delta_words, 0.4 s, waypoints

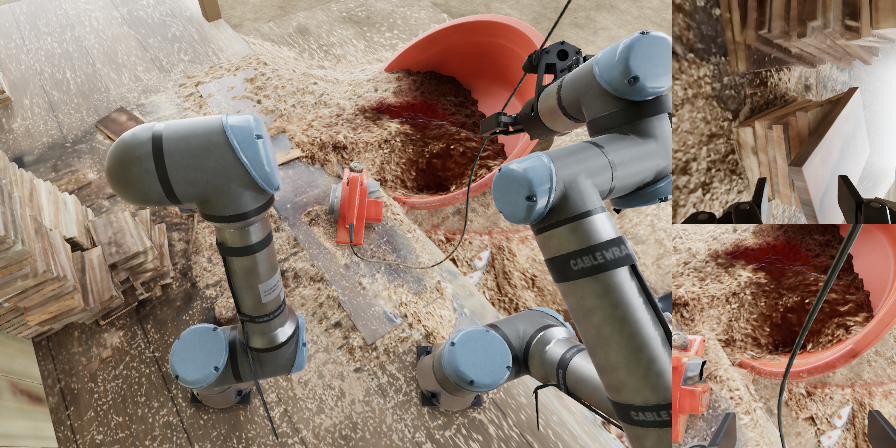R 346 509 522, 0 86 52, 100 0 -1, 88. L -352 805 770, -55 58 60, -39 -81 43, 52. Camera 926, 1 85 52, 100 -1 0

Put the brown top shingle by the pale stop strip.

L left 17 down 14 away 16 cw 1 tipleft 1 close 1
